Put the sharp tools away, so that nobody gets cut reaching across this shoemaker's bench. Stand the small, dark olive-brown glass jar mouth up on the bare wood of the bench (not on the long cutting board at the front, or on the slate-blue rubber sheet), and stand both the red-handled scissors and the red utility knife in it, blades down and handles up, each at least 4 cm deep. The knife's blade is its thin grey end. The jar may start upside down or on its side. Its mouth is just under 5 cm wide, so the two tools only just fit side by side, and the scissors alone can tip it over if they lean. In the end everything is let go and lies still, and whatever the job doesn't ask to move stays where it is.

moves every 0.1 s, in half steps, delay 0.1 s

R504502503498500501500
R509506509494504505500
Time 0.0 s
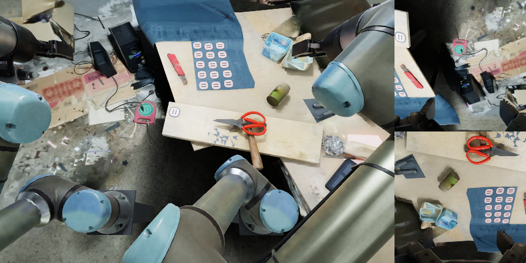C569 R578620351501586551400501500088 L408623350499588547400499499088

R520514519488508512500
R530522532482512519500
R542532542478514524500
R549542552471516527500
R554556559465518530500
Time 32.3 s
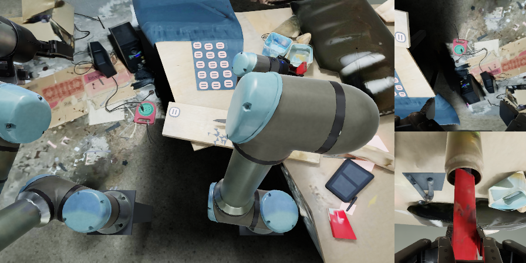C569 R603682382582550528468500595034 L408623350499588547400499499088

R497498499498500501518
R497496499500500500514
R491492500
R488488497
R481486493
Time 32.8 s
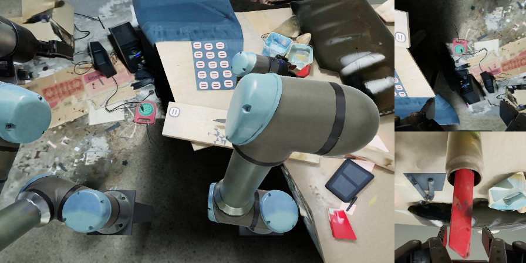C569 R602682382582550528468500595052 L408623350499588547400499499088

R481486493
R481484493
R481484493
R481484491
R481484493
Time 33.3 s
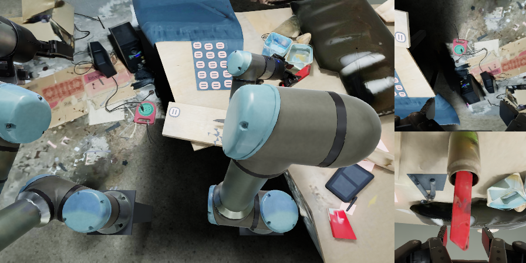C569 R598679380582550528468500595052 L408623350499588547400499499088

R484482494
R488480497
R493474499
R498472501
R501480502
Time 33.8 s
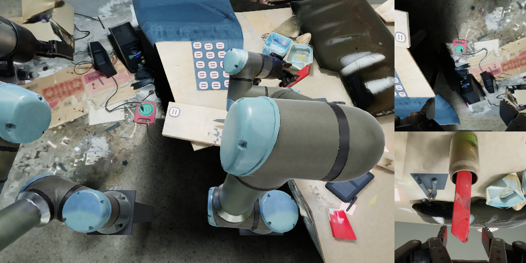C569 R595674379582550528468501595052 L408623350499588547400499499088

R501490502
R501496502
R501496502
R501496502
hold
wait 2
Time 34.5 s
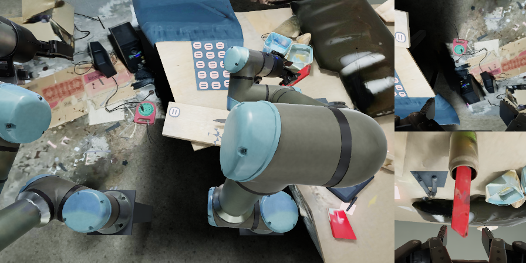C569 R595673379582550528468500595052 L408623350499588547400499499088

hold
R502502499499500503500
R506514495495500509500
R514530487491500518500
R518546478487502528500
R519560465484504536500
R513568452483506543500
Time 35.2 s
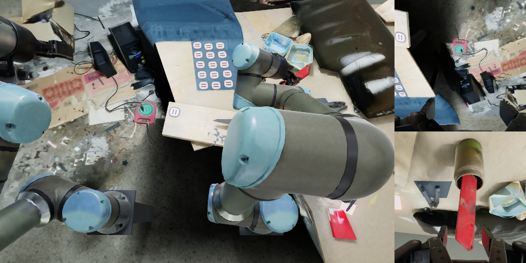C569 R599682375570568521469503595052 L408623350499588547400499499088

R503574437482510551500
R489572424483514559500
R473566413483518563500
R456556410487522566500
R441544411489526567500
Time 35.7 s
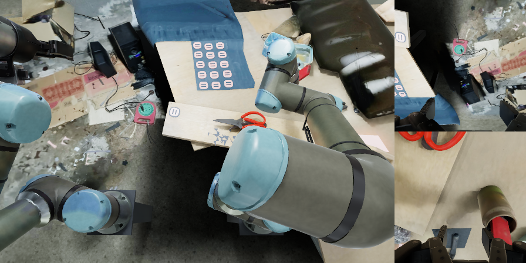C569 R593697357531595504480502598052 L408623350499588547400499499088

R428530417493528565500
R421514426496528562500
R421500440498530558500
R428492454500528551500
R438488467502526541500
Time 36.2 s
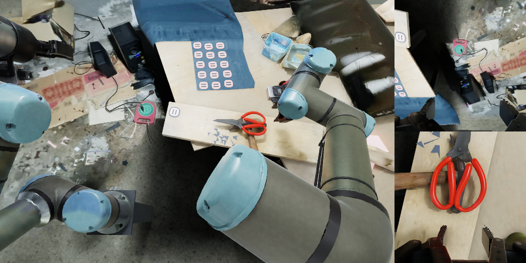C569 R578698343489599500500500600052 L408623350499588547400499499088

R452488478501520530500
R470490488500512520500
R486498493500504509500
hold
hold
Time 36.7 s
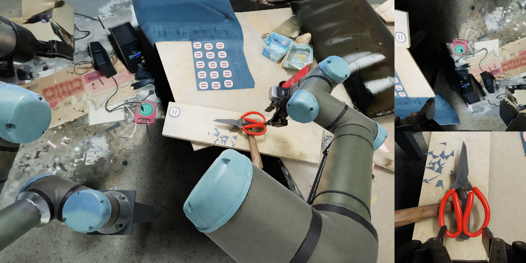C569 R571696340474597502509500600052 L408623350499588547400499499088

hold
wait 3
R503508501500500509485
R506516499501502517485
R506522499503502525486
R506522499503502525500
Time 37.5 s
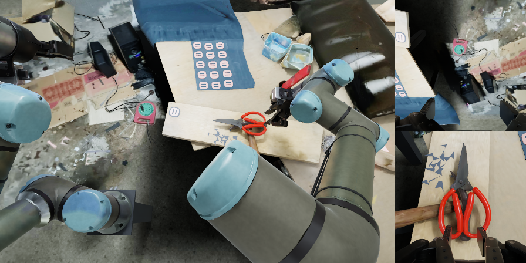C569 R572699340466594504510500599037 L408623350499588547400499499088

R502524499501500517500
R498524501501500511500
R492524502
R491524500
R493516499
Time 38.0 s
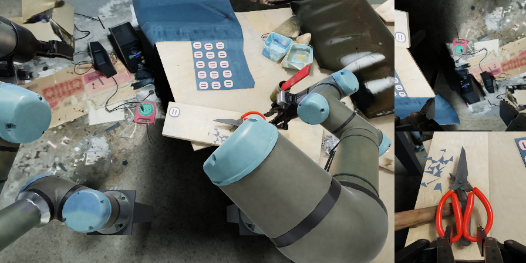C569 R571704340458591504510500599037 L408623350499588547400499499088

R494514501
R492514502
R492516502
R492514502
R494514501
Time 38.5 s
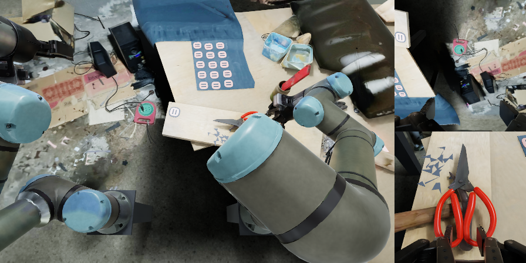C569 R570707340458591504510500599037 L408623350499588547400499499088

R493512499
R494512501
R494510501
R494510501
R496508500
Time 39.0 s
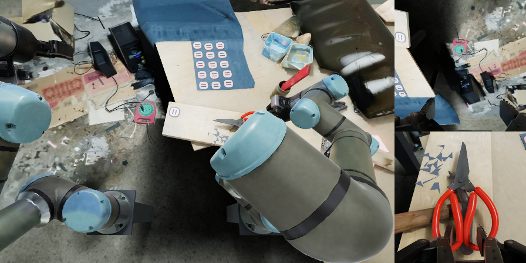C569 R569710340458591504510500599037 L408623350499588547400499499088

R496508500
R496508500
R496508500
R496506502
R496504502
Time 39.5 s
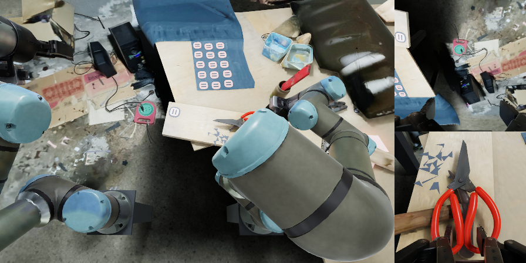C569 R568711341458591504510500599037 L408623350499588547400499499088

R496504500
R497506499
R497506499
R496506502
R496506500
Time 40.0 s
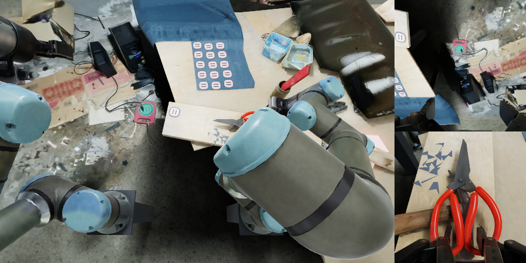C569 R568712341458591504510500599037 L408623350499588547400499499088

R496506500
R497506499
R498504501
R498504501
hold
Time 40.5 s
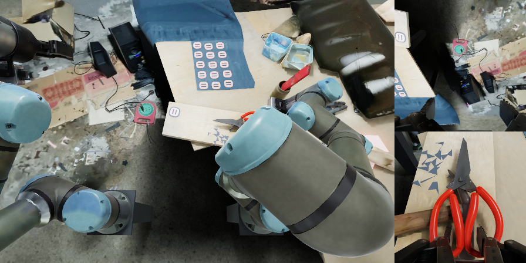C569 R567713341458591504510500599037 L408623350499588547400499499088

hold
hold
hold
R497500499500500500463
R497500499500500500463
R500500500500500500463
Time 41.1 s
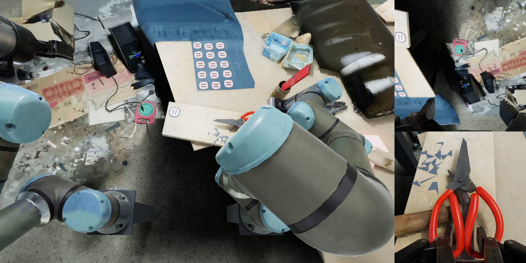C569 R567714341458591504510500599029 L408623350499588547400499499088

R501500502500500500472
R501500502500500500472
R500500500499500498472
hold
hold
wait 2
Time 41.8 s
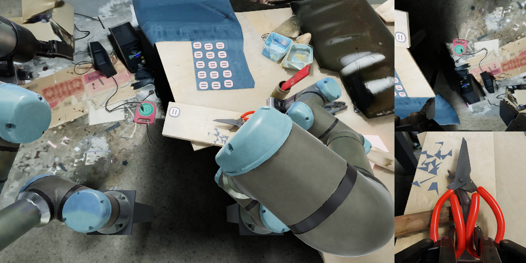C569 R567714341458591504510500599029 L408623350499588547400499499088

R502490499
R502480499
R503474501
R502474504
R502474504
R502472504
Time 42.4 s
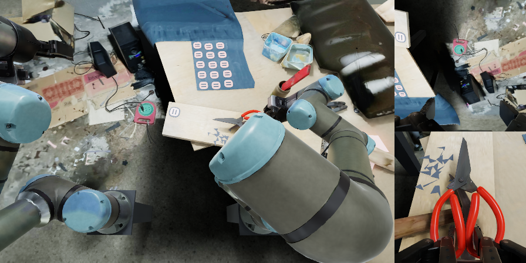C569 R567709340458591504510501599029 L408623350499588547400499499088

R503472501
R503472501
R504472503
R502472504
R502472504
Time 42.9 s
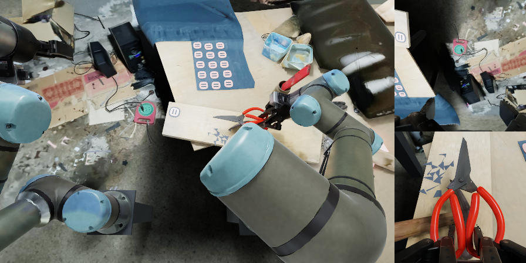C569 R567703340458591504510501599029 L408623350499588547400499499088

R501474502
R503482501
R501492502
R502496504
R502498504
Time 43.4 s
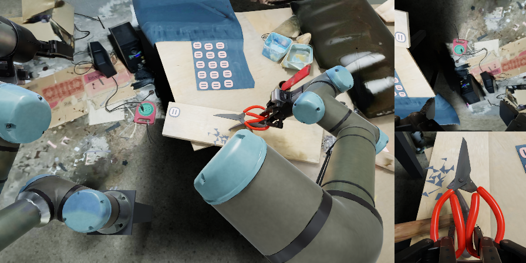C569 R567700341458591504510501599029 L408623350499588547400499499088

R504498503
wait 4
R506498504501498497490
R521494508499492489490
R544490515497484475490
R567480526497476460490
R583468541498472448490
R596450559501470440490
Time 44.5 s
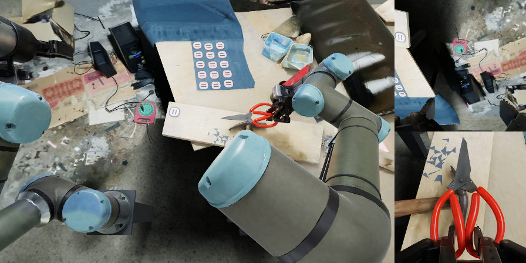C569 R580696346485599498494501600029 L408623350499588547400499499088

R600430577503470435490
R597406594505472431490
R586388603508476432490
R571374608511480433490
R553368603515484438490
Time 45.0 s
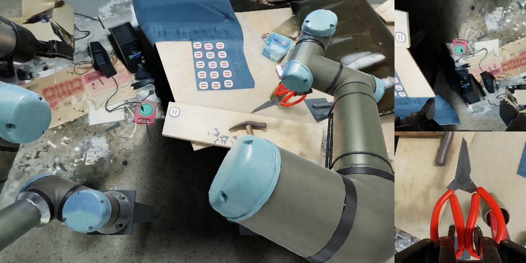C569 R599675366533594504477504597029 L408623350499588547400499499088

R534370592517488446490
R520384575516492455490
R509408558513496467490
R501442535508498479490
R500474515503500492490
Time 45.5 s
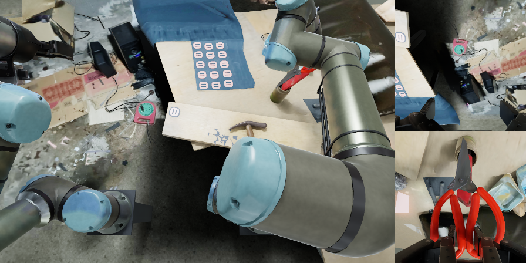C569 R604651382562577516472502596029 L408623350499588547400499499088

R499492503
hold
hold
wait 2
R500502500507500486490
R499506498513498472490
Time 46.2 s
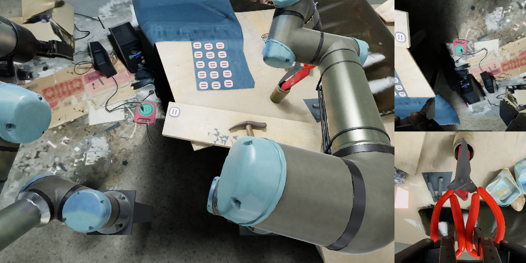C569 R604650383564575517472502596029 L408623350499588547400499499088

R496518495512498470490
R497522495506498480490
R497526499504500489490
R499528498501500493490
R497532499
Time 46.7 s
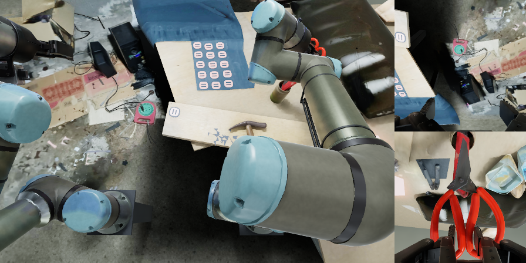C569 R604654383575562523471499596029 L408623350499588547400499499088

R496532497
R495530498
R494528496
R496520497
R497520499499500503490
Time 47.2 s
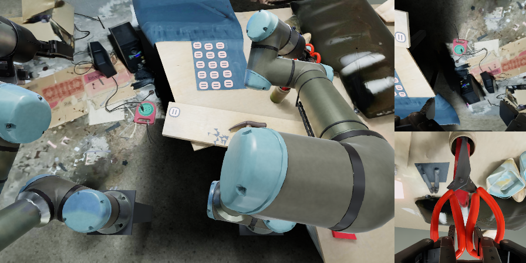C569 R603660382575562522471500596029 L408623350499588547400499499088

R499520498
R499522498
R499520498499500503490
R500520500
R502520499
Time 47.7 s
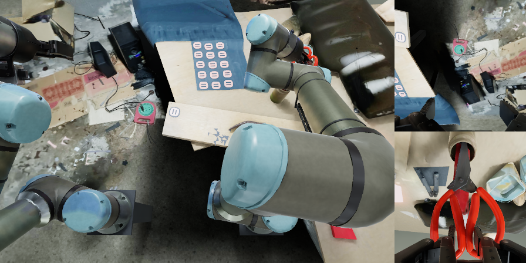C569 R603663382574564522471500596029 L408623350499588547400499499088

R501518497
R501514497496500502490
R499514498
R500514500
R501512502
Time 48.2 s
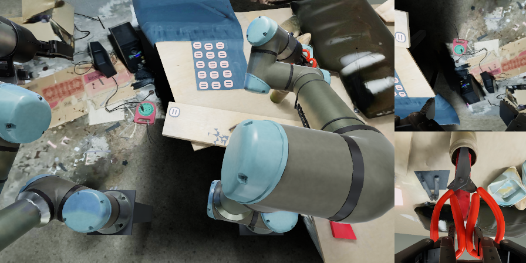C569 R603666382573564522471501596029 L408623350499588547400499499088

R500512500499500503490
R502512499
R501510497
R501506497
R499508498
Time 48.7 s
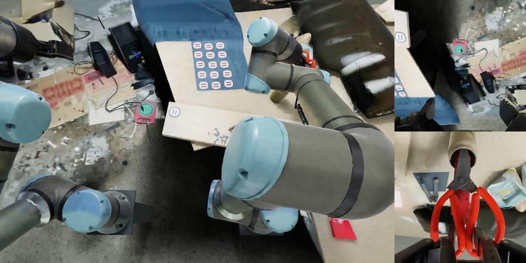C569 R603667382573565521471500596029 L408623350499588547400499499088

R500510500
R500510500
R499510498
R499510498
R499510498499500503490
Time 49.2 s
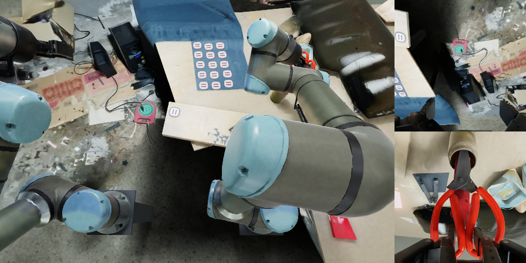C569 R603669382573565521471500596028 L408623350499588547400499499088

R502510499
R501510497
R502506499
R499508498
R499506498
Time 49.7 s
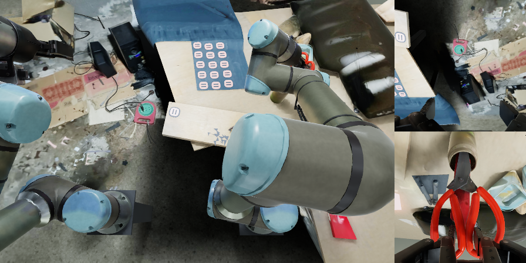C569 R603670382572566521471500596028 L408623350499588547400499499088

R499504498
R499504498
R499504498
R499504498
R499504498
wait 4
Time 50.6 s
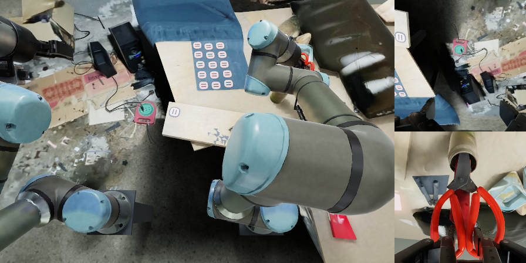C569 R603670382572566521471500596028 L408623350499588547400499499088

R500500500500500500514
R500500500500500500509
R498498501500500500509
R497498499500500500505
R492492497
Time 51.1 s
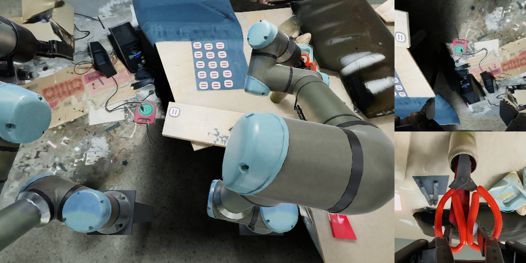C569 R603670382572566521471501596037 L408623350499588547400499499088

R488486497
R483480497
R483478497
R482476495
R480476496
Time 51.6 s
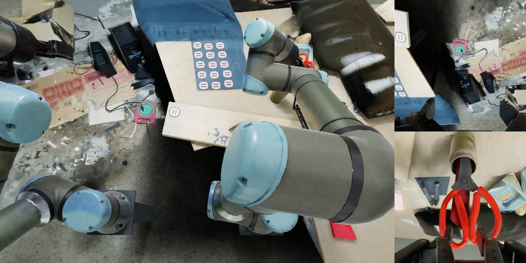C569 R599667381572566521471501596037 L408623350499588547400499499088

R480476496
R480476496
R482476495
R480476496
R482478495
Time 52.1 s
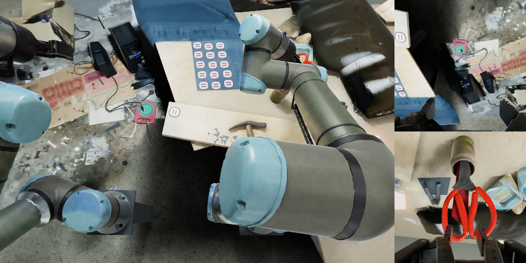C569 R595663379572566521471501596037 L408623350499588547400499499088

R480476496
R488482497
R496490500
R501496502
R501496502
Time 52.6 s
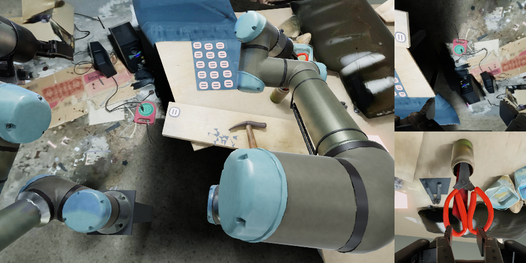C569 R592661379572566521471500596037 L408623350499588547400499499088

hold
hold
hold
hold
hold
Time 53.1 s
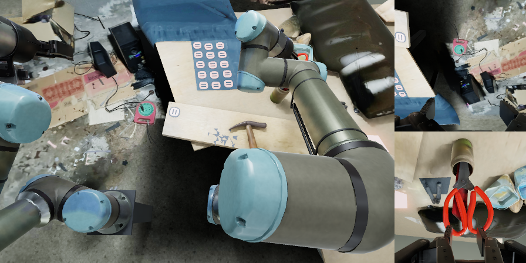C569 R592660379572566521471500596037 L408623350499588547400499499088

hold
hold
hold
hold
hold
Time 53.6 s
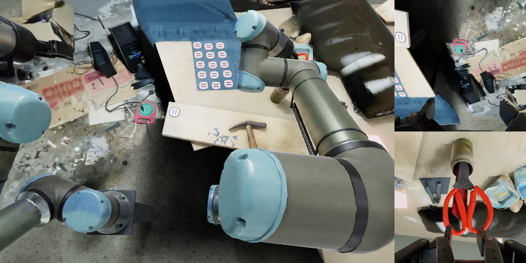C569 R592660379572566521471500596037 L408623350499588547400499499088

hold
hold
hold
hold
hold
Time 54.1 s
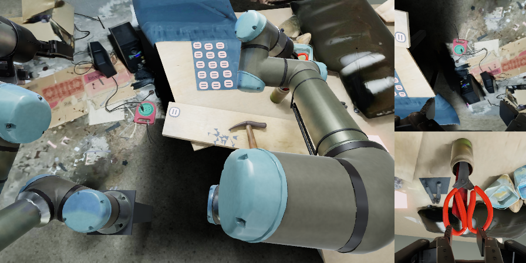C569 R592660379572566521471500596037 L408623350499588547400499499088

done
